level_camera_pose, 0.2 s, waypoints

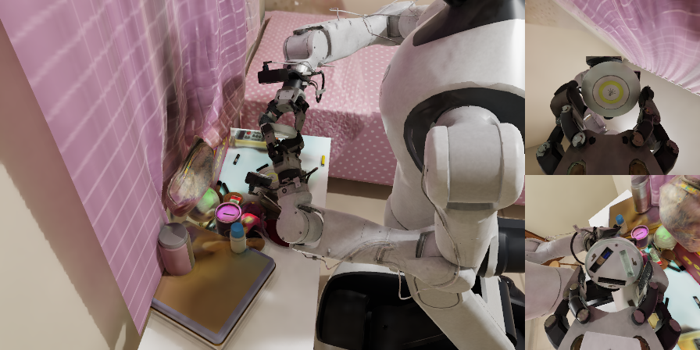R 39 676 827, -29 45 -84, -79 38 48, 99. L 37 674 825, -20 -43 88, -60 -66 -45, 95. Camera 936, 0 71 71, 100 1 0
R510669457471545416421538548099 L509668456480457588440434455095

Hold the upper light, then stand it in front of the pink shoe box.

R510668458471545416421538548102 L509668456480459589441433455060
